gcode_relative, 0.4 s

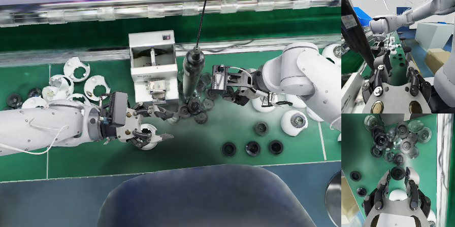R 424 -166 51, 8 50 -86, 98 -17 -1, 39. L 305 5 218, -10 -99 10, -99 10 0, 37. Camera 185 10 904, 21 -1 -98, -7 -100 0

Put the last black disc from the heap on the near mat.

T1 G91 G1 X-15.9 Y-4.5 Z1.8 A0.0 B0.0 C0.0 S31.2
T2 G91 G1 X0.0 Y0.0 Z0.0 A0.0 B0.0 C0.0 S37.1
